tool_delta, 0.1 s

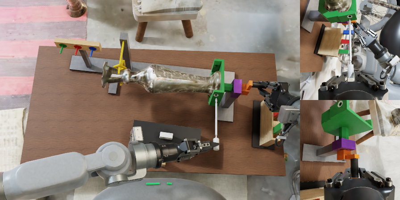R 350 942 354, -24 73 64, 9 -64 76, 19. L 182 885 152, 93 31 19, 28 -95 17, 15. Camera 1289, 0 95 31, 100 0 0

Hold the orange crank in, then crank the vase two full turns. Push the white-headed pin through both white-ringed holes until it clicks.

R500500500500500500481 L506500500500500500485
